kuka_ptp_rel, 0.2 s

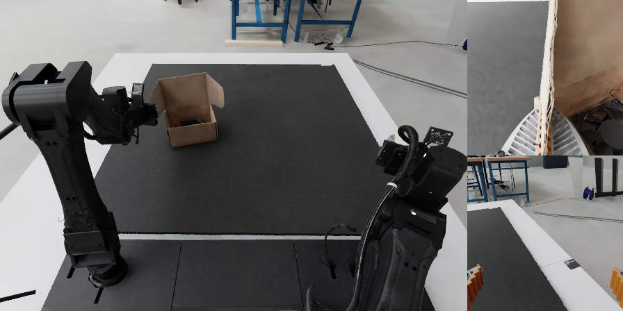R joints -32 7 7 -7 -8 -1, 212 -403 233, 88 -46 -10, -46 -89 0, 90. L joints 6 113 49 46 22 3, 508 280 136, 91 -27 -31, -26 -96 8, 3. Camera -207 0 635, 70 2 -72, 1 -100 -1

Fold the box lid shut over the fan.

L: PTP_REL {A1 -0.05, A2 0.07, A3 0.00, A4 -1.03, A5 -0.21, A6 0.22}
L: GRIP(22.2)
